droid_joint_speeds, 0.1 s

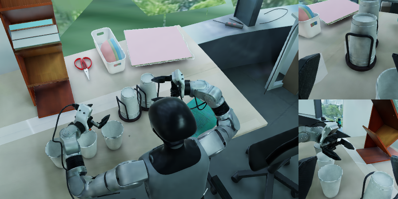R joints -36 -52 -12 -28 68 47 37, 276 -53 282, 37 93 -1, 93 -37 8, 83. L joints -27 54 1 3 -43 20 -55, 349 147 166, 55 -82 -17, -83 -55 -4, 83. Camera -391 246 1117, 58 -25 -77, -38 -92 1

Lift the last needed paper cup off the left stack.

[0.04, -0.03, -0.06, -0.01, 0.02, 0.00, 0.04, 0.01, -0.53, -0.22, -0.39, 0.42, 0.17, -0.01, -0.20, 0.00]
